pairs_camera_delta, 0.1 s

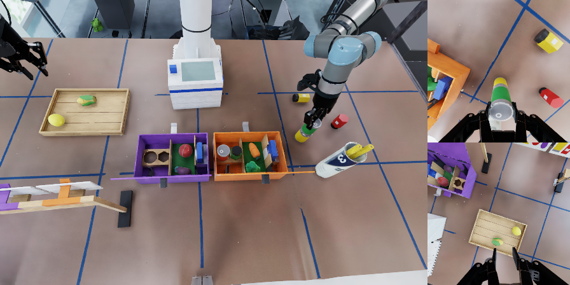R -558 -217 625, -5 44 90, -92 33 -21, 40. L 404 -75 798, 10 62 78, 84 -47 27, 53. Camera 793, 5 -43 -90

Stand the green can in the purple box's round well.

R: position x=+0 y=+0 z=+0 rotation rx=+0.1 ry=+0.1 rz=+0.0 grip=+1 | L: position x=-6 y=-14 z=-35 rotation rx=+0.2 ry=-0.1 rz=+0.0 grip=-40
